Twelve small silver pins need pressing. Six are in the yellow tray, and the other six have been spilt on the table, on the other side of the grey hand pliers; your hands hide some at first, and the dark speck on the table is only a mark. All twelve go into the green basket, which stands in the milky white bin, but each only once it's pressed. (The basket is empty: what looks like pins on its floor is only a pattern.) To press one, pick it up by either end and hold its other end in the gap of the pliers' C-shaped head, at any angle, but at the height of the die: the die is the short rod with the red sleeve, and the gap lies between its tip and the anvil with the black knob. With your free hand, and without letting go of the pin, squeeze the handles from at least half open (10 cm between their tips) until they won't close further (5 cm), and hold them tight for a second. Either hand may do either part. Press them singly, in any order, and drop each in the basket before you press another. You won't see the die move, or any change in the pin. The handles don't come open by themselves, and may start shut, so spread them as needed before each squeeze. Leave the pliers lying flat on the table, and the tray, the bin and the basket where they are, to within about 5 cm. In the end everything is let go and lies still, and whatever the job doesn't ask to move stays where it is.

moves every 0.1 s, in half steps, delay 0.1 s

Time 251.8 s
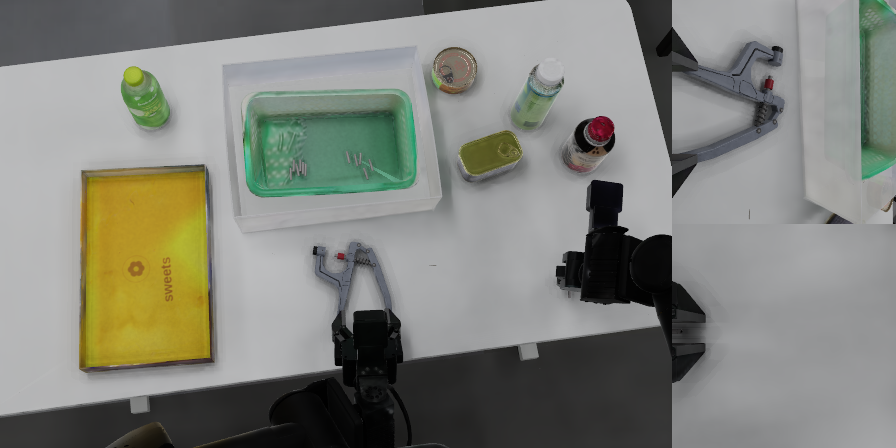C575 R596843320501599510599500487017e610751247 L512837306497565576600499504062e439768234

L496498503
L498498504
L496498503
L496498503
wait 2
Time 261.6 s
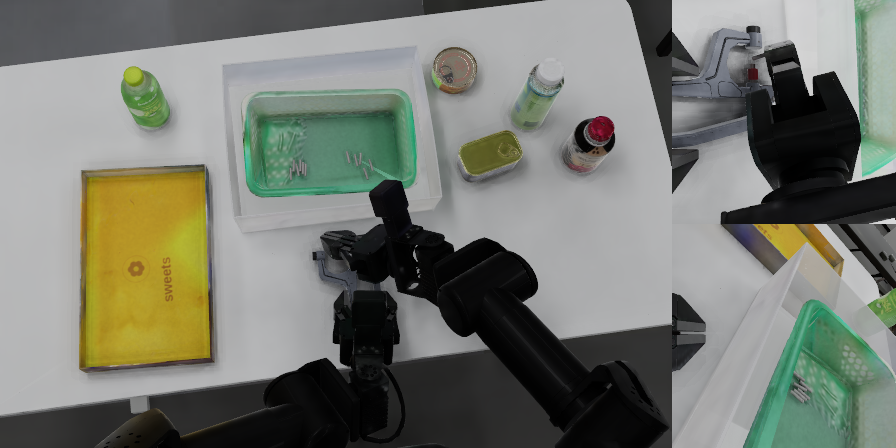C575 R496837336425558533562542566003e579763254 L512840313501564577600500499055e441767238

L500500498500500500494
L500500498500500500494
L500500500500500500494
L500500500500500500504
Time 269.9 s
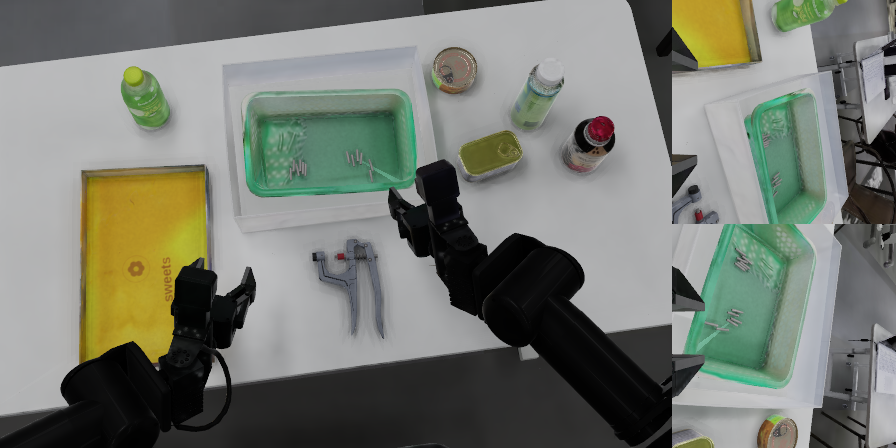C575 R528811347469563572593504537034e600759246 L460807318516557581598500481063e390736227

R532500456502502500500
R539492449506504499500
R544498439504504497500
R530502453
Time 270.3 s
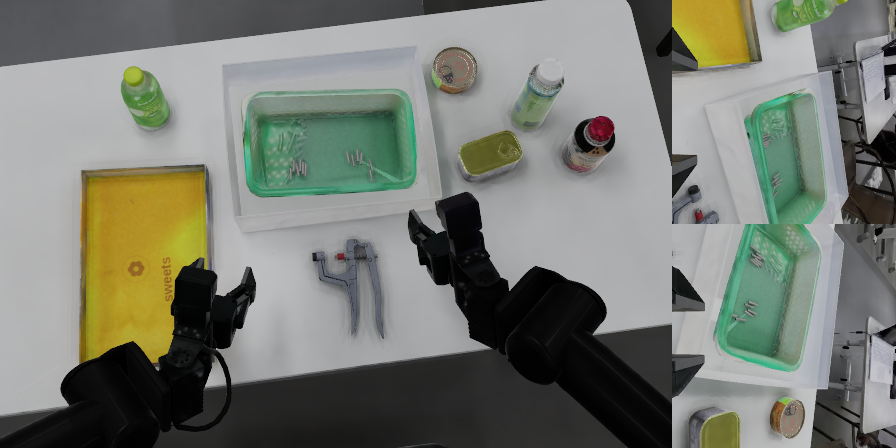C575 R535809338471560574594502535034e609757237 L460807318516557581598500481063e390736227

R527498465502502500500
R524494469
R522498467502502498500
R519498474
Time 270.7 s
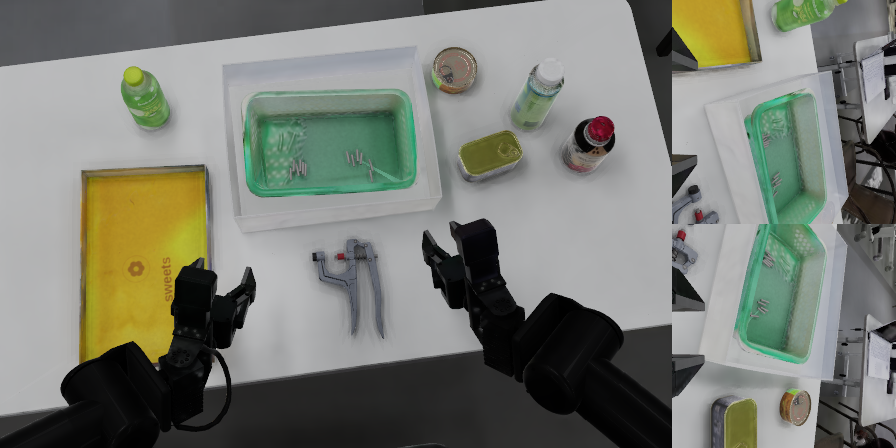C575 R539808331472559576594501534034e615754231 L460807318516557581598500481063e390736227

R515500478
R514498484502502498500
R512498485
R512500485
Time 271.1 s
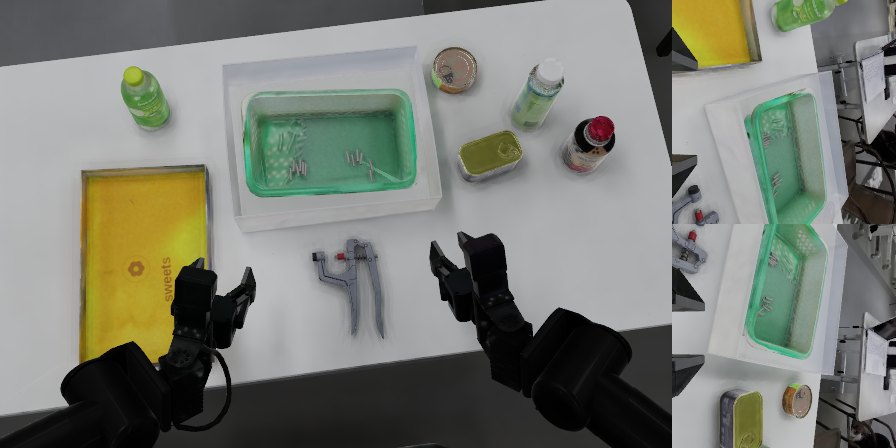C575 R542808327472558577594500534034e618753228 L460807318516557581598500481063e390736227

R512500487
R512498487
R509500491
R506500497
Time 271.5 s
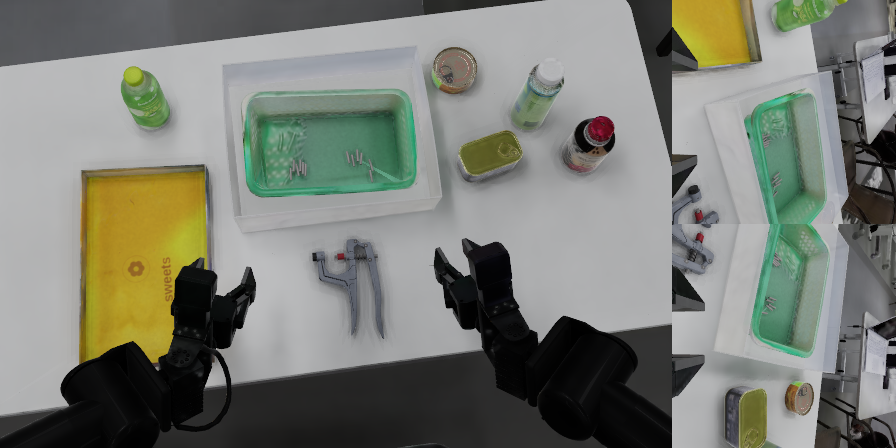C575 R543807324472558577594500534034e619751226 L460807318516557581598500481063e390736227

hold
hold
hold
hold
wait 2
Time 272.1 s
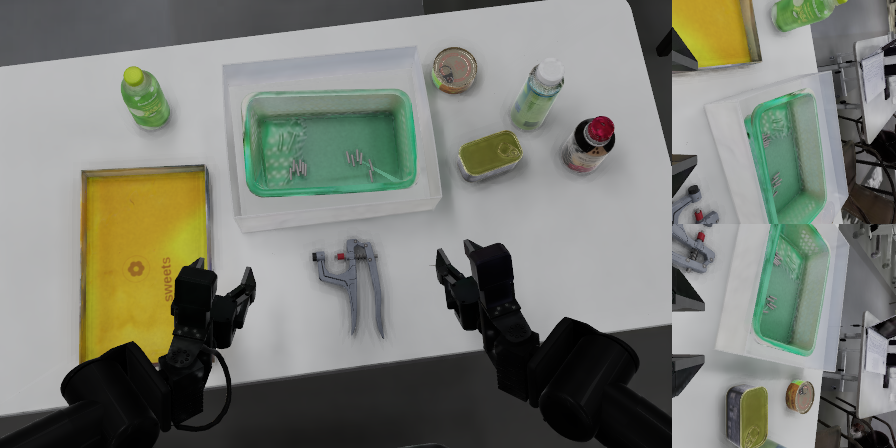C575 R544807324473558577594500533034e620751226 L460807318516557581598500481063e390736227

hold
hold
hold
hold
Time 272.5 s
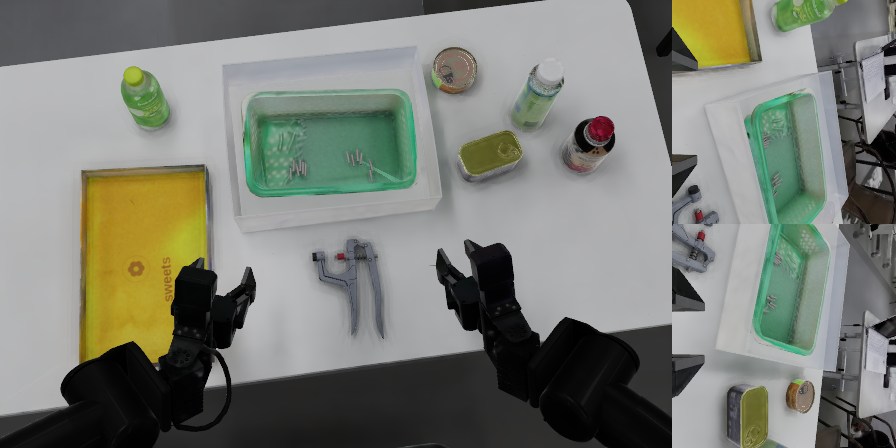C575 R544807324473558577594500533034e620751226 L460807318516557581598500481063e390736227

hold
hold
hold
hold
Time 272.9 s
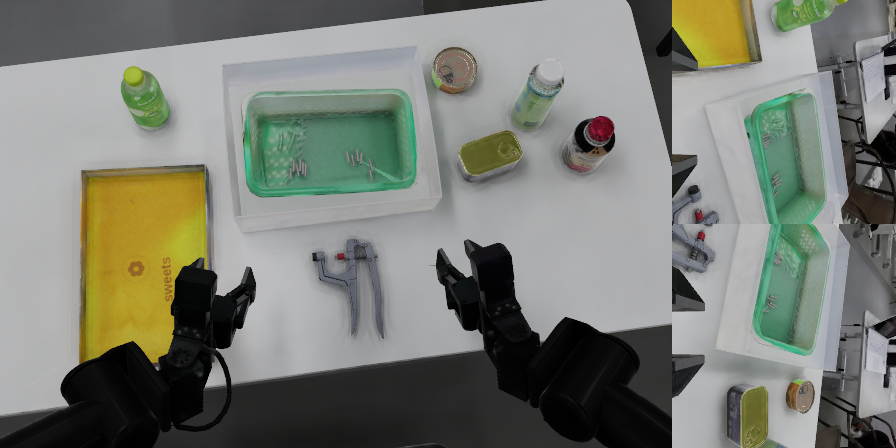C575 R544807324473558577594500533034e620751226 L460807318516557581598500481063e390736227

hold
hold
hold
hold
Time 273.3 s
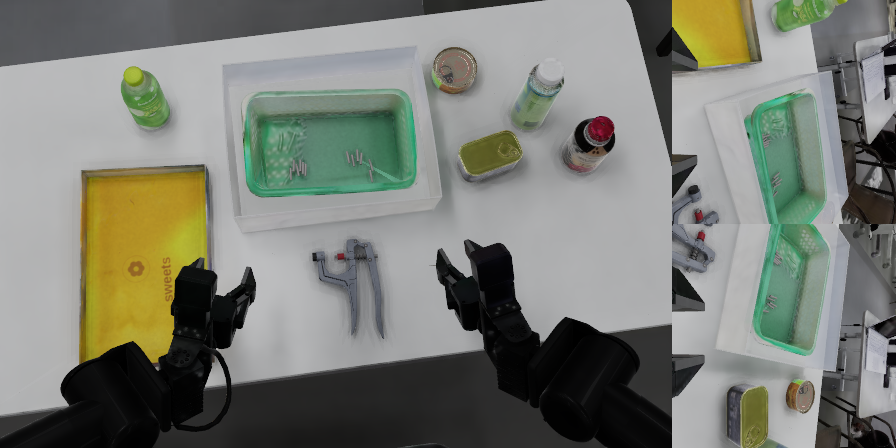C575 R544807324473558577594500533034e620751226 L460807318516557581598500481063e390736227

done
